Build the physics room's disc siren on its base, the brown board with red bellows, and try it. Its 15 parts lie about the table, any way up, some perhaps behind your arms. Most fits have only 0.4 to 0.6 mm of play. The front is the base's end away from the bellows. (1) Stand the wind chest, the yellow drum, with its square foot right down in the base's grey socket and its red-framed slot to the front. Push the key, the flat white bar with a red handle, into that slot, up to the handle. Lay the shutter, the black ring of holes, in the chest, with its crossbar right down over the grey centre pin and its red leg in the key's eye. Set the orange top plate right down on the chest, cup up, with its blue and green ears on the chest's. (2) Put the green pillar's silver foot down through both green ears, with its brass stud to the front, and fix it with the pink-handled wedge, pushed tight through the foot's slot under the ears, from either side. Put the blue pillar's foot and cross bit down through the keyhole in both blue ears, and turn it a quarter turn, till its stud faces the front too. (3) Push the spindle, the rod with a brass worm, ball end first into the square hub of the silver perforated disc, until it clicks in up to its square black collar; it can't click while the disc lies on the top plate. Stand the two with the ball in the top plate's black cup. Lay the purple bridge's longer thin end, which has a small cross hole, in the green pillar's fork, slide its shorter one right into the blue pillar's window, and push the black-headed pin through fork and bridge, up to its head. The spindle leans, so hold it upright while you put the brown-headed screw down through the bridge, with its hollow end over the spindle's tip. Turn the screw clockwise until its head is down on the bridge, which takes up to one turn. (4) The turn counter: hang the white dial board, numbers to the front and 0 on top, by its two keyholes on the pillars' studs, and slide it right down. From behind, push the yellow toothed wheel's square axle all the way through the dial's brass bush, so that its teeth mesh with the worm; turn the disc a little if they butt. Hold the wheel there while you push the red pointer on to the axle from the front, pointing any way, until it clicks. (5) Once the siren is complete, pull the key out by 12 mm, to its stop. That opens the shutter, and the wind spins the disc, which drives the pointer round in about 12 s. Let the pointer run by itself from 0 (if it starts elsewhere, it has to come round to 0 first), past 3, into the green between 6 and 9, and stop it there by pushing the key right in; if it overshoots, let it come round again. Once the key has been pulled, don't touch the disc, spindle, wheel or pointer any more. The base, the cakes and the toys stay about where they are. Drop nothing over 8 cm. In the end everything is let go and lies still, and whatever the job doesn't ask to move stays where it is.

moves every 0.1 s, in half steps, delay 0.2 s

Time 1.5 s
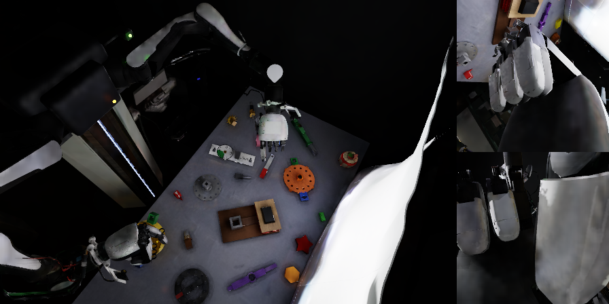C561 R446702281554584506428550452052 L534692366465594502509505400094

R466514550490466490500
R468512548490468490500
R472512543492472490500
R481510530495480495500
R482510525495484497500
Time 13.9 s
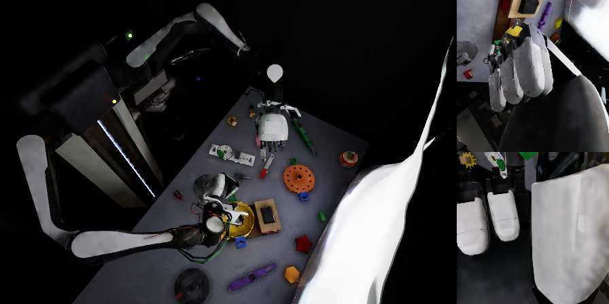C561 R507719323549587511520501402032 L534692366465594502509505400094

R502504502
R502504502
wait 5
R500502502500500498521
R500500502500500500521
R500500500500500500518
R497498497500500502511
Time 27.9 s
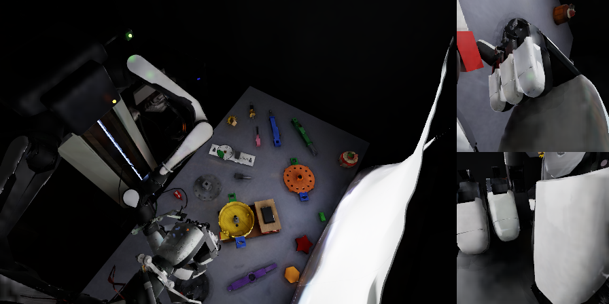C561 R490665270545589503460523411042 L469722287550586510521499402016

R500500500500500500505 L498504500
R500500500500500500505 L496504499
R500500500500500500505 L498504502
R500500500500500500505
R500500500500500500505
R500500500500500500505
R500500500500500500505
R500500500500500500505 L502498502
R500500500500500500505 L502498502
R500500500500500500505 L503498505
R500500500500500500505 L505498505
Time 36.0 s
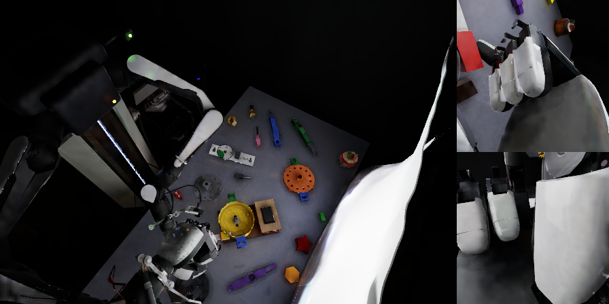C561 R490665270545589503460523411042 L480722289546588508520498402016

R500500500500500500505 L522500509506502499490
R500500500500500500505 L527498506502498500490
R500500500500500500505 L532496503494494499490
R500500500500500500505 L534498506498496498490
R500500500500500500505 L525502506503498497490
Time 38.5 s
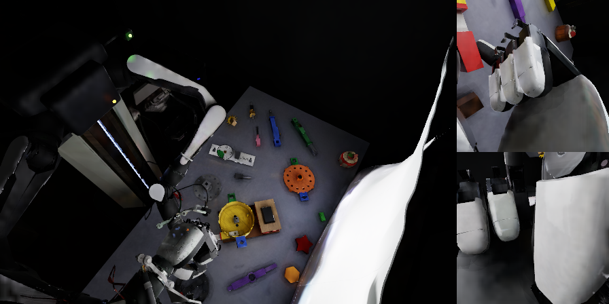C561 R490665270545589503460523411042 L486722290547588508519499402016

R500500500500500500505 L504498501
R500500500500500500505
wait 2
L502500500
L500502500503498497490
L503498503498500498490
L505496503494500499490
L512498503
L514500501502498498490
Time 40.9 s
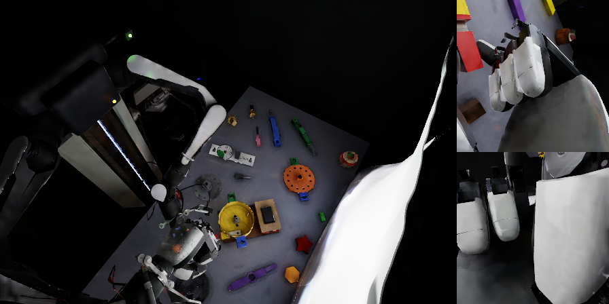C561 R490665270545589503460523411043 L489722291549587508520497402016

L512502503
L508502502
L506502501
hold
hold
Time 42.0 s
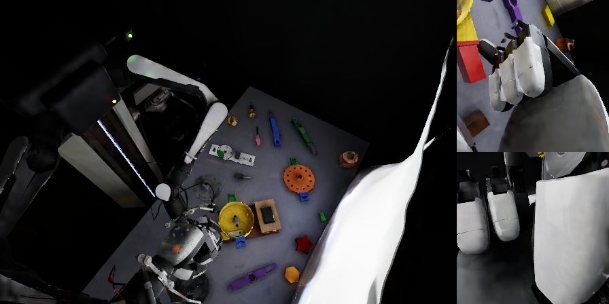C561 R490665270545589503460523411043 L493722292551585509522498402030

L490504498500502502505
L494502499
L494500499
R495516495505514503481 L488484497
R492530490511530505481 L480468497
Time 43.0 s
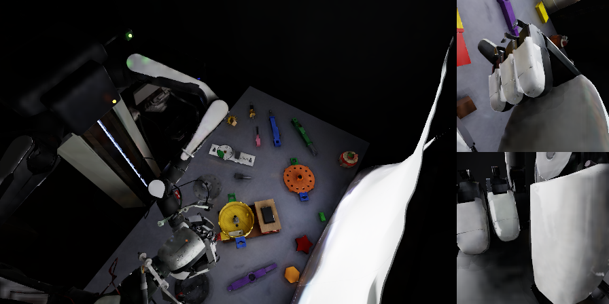C561 R488673267542591501437529428029 L491711293548587511527497404032

R490530490509526506500 L573482550501482506500
R488532489509528506500 L581484549499482504500
R488530491509526504500 L582490552500482502500
R487530493509526504500 L582496556500484502500
R488532491509526506500 L580498555500486502500
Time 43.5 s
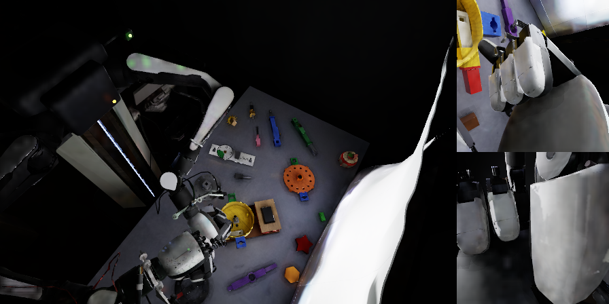C561 R486679265540592500423533446029 L505709302542589517538499407032

R487532493509526506500 L581500558500486502500
R487532493509526506500 L579502557502486502500
R488522497507516506500 L554502541502490500500
R490522498507516506500 L554502541500488500500
R493522496507520504500 L559506546500488502500
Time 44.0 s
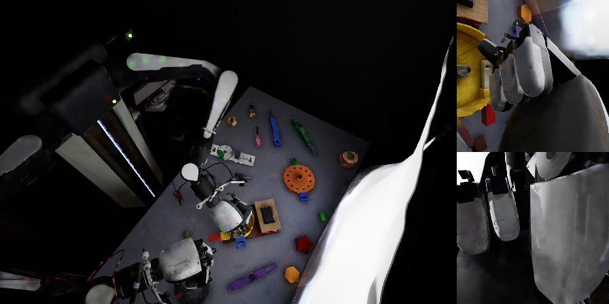C561 R484685263537593499413534464029 L518709312538590519545500411032

R487530493509524506500 L570508553500488502500
R490522498507514506500 L558502544500488500500
R490520500505512505500 L557500546500486500500
R492520498505516503500 L559502546497486503500
R490526500509518506500 L567504555499484504500
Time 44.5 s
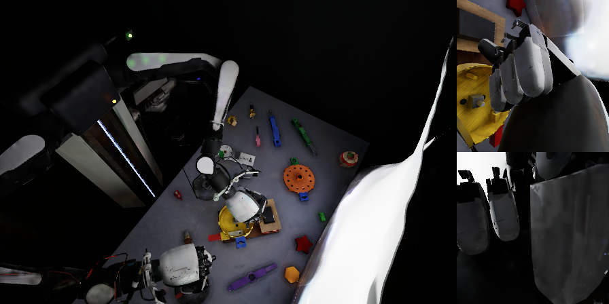C561 R483688261535594499409534479029 L528710319535591521551500414032

R491518502507510506500 L553500545500486500500
R494516501505510503500 L555500546498482502500
R494516499505514503500 L557504548497480505500
R492524500509516506500 L565508556497476505500
R491524502509516504500 L574510560495476503500
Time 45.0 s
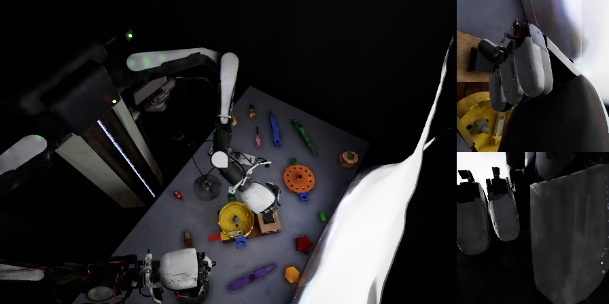C561 R482693259533595500406533495029 L540712328527594522561501421032

R493524503509516504500 L577514557495480503500
R493524505509516504500 L576518554497482503500
R497514505505510503500 L551510536500488502500
R497516505505512503500 L550510534500490500500
R496520501508516502500 L557516536498490502500
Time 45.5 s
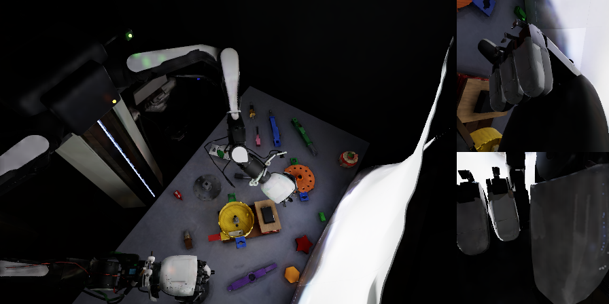C561 R480697258530595500405530511029 L555716339521595522572500430032

R493526503512520503500 L566524542497488503500
R492534500513526505500 L572522545498488502500
R490538500515532506500 L572520543498490500500
R489542502517534506500 L556518533500492500500
R491542502517536506500 L543516526
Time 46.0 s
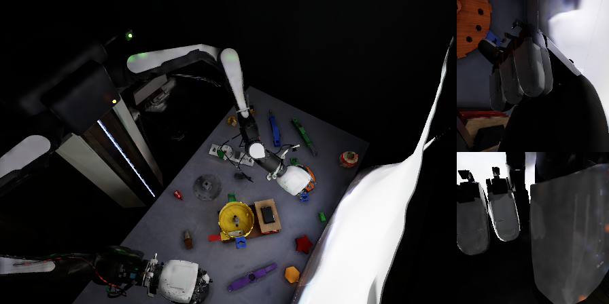C561 R477704255527596503410524536029 L569721347517596521577500437032

R494542501515536506500 L522510511
R494542499515534506500 L507504504
R492544498517534506500
R493542496515534506500
R497526495508522502500
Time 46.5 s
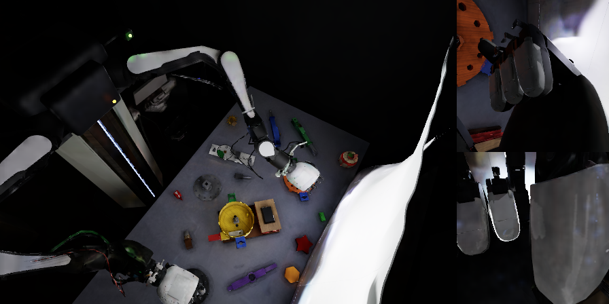C561 R474714254523597509426512566029 L572723349516596521578500438032

R498520498506518501500
R497522497507520504500
R497524495507520504500
R498518498506514501500
R498516498506512501500
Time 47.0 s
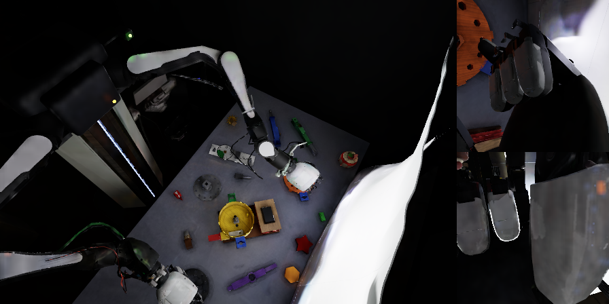C561 R473720252523597511438505578029 L572723349516596521578500438032

R497514497505512503500
R497514495503512503500
R498514498504512501500
R500512498504510501500
R502506500
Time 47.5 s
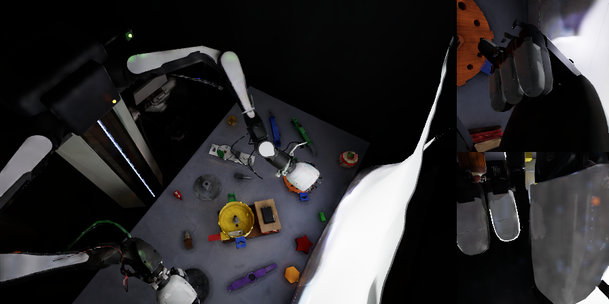C561 R472723251522597513447501585029 L572722349516596521578500438032

hold
hold
hold
R505518503
R509536506
R508542508
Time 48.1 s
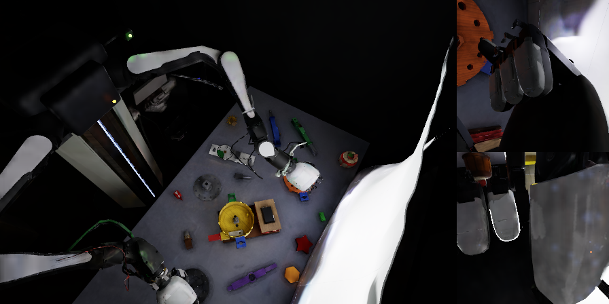C561 R473725251523596513448501586029 L572722349516596521578500438032

R506538510
R506526508
R503520503
R502512502
R500506500
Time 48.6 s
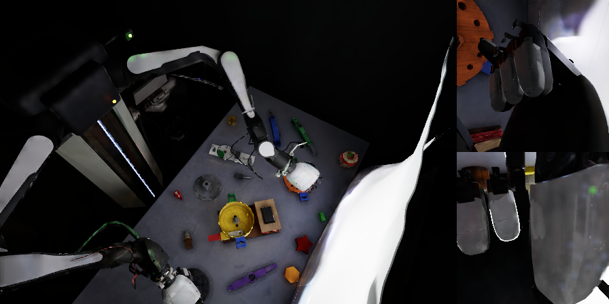C561 R474731252523597513448501585029 L572722349516596521578500438032

R498504502500500500473
R498504502500500500473
R498504502500498502484
R500502502500498502491
R500502502500500500491
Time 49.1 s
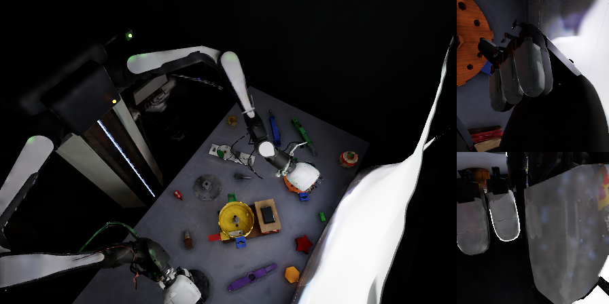C561 R474731252523596513448501586013 L572722349516596521578500438032

R500502500500500500491
R498488500
R500474502
R500460500
R505450497
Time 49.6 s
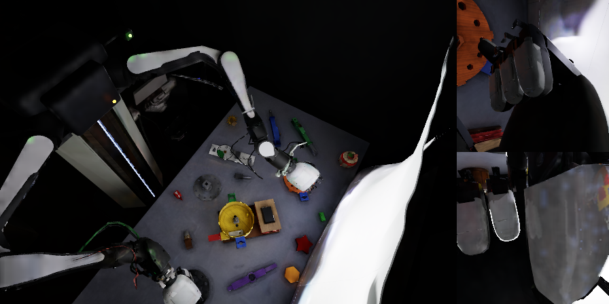C561 R474731253521597513448500585013 L572722349516596521578500438032

R503466495
R501482496
R498494498
R500496500
R500496498
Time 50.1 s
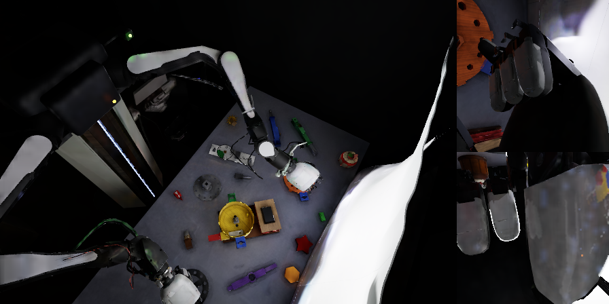C561 R474725253522597513448500585013 L572722349516596521578500438032

R500496498
R500496498
hold
hold
hold
hold
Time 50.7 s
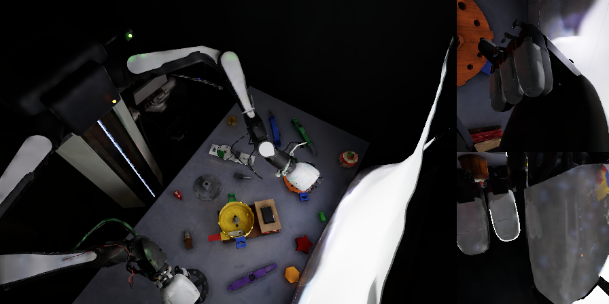C561 R474724252522597513448501585013 L572722349516596521578500438032

R513494487497494493491
R525488471497490485491
R531484456494482480491
R528482443492476480491
R522482450493470486491
R514484458495466493491
R513482478499464496491
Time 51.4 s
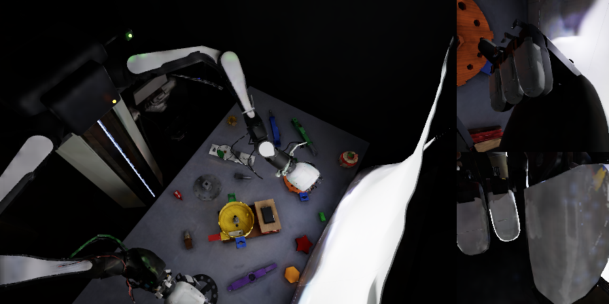C561 R484719246537591518431514571013 L572722349516596521578500438032

R511482488500466498491
R519474508500466498491
R528468523500466498491
R537462535503470497491
R538464540501474496491
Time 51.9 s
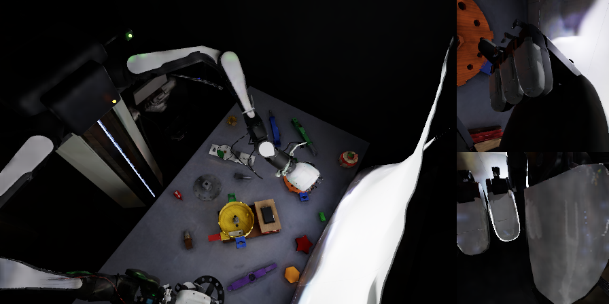C561 R489712250533589531413516546013 L572722349516596521578500438032

R536468541501476494491
R536470549503478495491
R537470552501478494491
R538468558501476494491
R526480537501486496491
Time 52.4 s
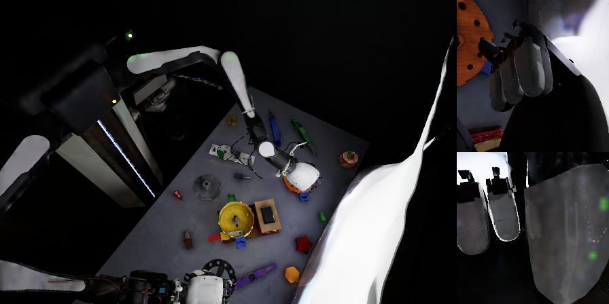C561 R497705260529587539406519529013 L572722349516596521578500438032

R524484538498486498491
R525482551498482500491
R531476561498478498491
R533480571498474498491
R528488574496472499491
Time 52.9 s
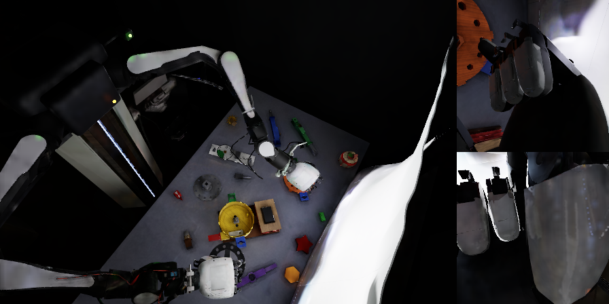C561 R503699274524587543403521511013 L572722349516596521578500438032

R523492561496478501491
R520500564493480503491
R519508570490476506491
R514508555493482505491
R514514555490482506491
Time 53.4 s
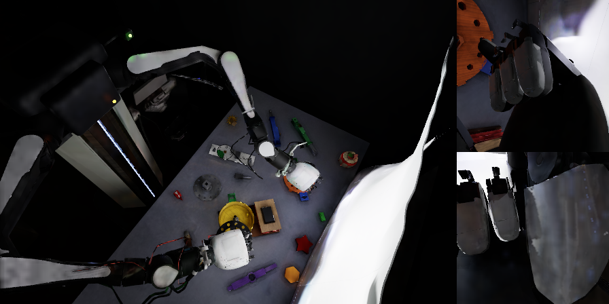C561 R507698287513590542402518492013 L572722349516596521578500438032

R508526555489482512491
R509520539490488506491
R509520541492488506491
R506524538490488510491
R507526532488490508491
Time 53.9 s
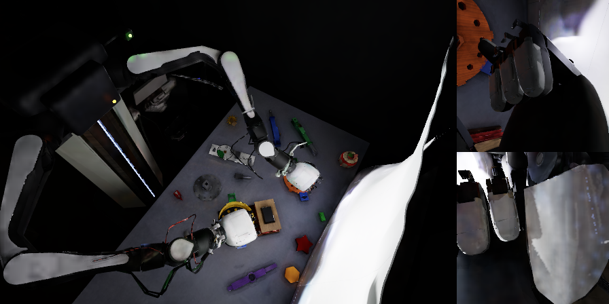C561 R508703298501593537403510479013 L572722349516596521578500438032

R509522533491492504491
R507520524493494505491
R506520518493496505491
R505516513495496503491
R504514511497498503491
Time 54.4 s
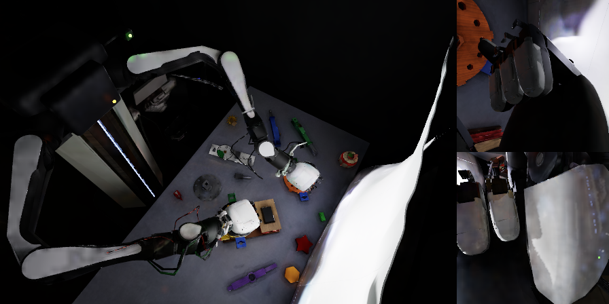C561 R509708304494596529404502472013 L572722349516596521578500438032

R503514507
R502518502
R500520502
R500516500
R500508500
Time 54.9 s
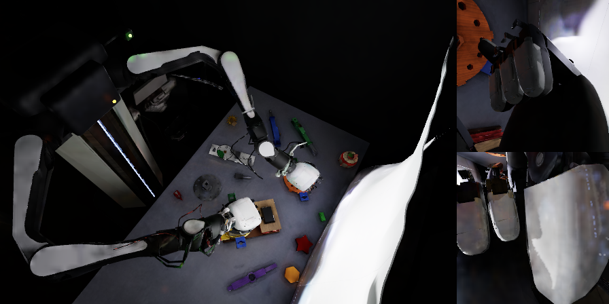C561 R509711305493596527404501471013 L572722349516596521578500438032

hold
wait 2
R502506500498500500491
R500508500
R500508502496502499491
R498508500
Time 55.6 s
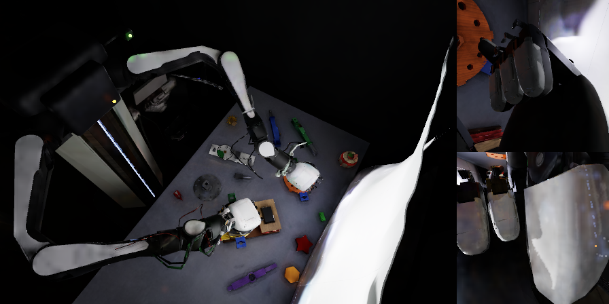C561 R510712305493596526404501471013 L572722349516596521578500438032

R500506502
R498508502
R500508502
R500508502
R500508502
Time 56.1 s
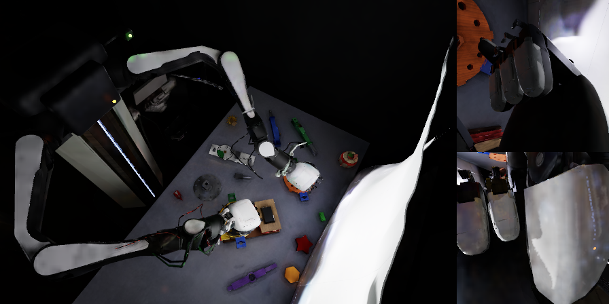C561 R510714305493597525404501472013 L572722349516596521578500438032

R500508500
R500510500
R500512500
R500510502
hold
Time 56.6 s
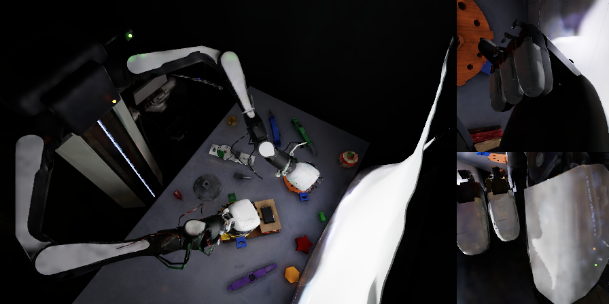C561 R509716305493597525404501472013 L572722349516596521578500438032

hold
hold
R500504500
R500508500
R502510500
R502510500
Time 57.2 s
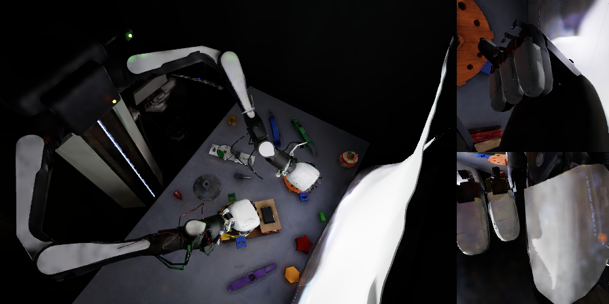C561 R509717305493596525404501472013 L572722349516596521578500438032

R502506500
R502504502
R500504502
R500504502
R500506502
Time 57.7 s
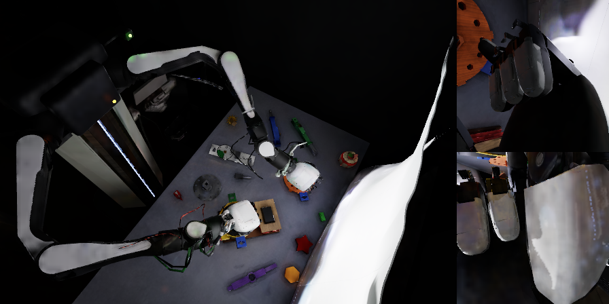C561 R510717305493596526404501472013 L572722349516596521578500438032

R502504502
R500504502
R500504502
R500504502
R500504502
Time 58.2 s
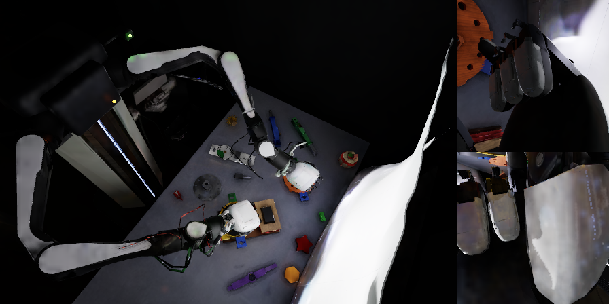C561 R510717305493596526404501472013 L572722349516596521578500438032

R500504502
R500504502
R500504502
R500504502
R500504502
R500504502498500500516
R500504502498500500516
R500504502498500500513
R500504502498498500508
R498504502500498500507
R498504502500500500506
R498504502500500502505
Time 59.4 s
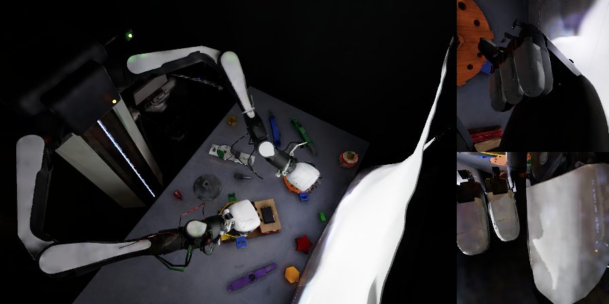C561 R510717305495597525404502472019 L572722349516596521578500438032

R498502500500500500505
R501480496502500500505 L500498500498498502500
R505458489504502501505
R496438474498500498500
R484428463
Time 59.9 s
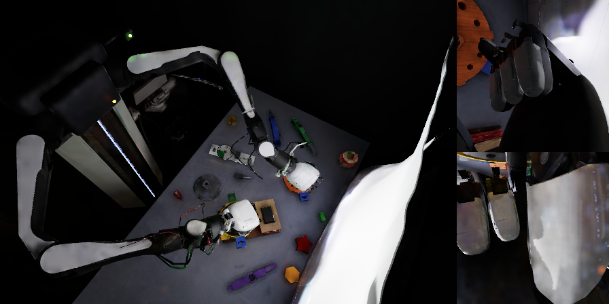C561 R509715305492596525404499472019 L572723349516596521578500438032

R481440465497500495500
R469450464495502495500
R456450461495502497500
R447448463495500497500
R446446457493502496500
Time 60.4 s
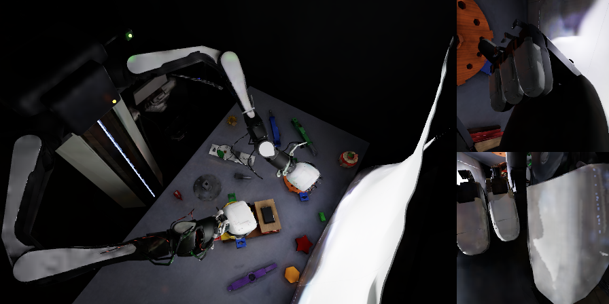C561 R502704299493597522404500472019 L572722349516597521578500438032

R444448456493502496500
R445450461495500497500
R447452461495502497500
R453456465495502497500
R458462470
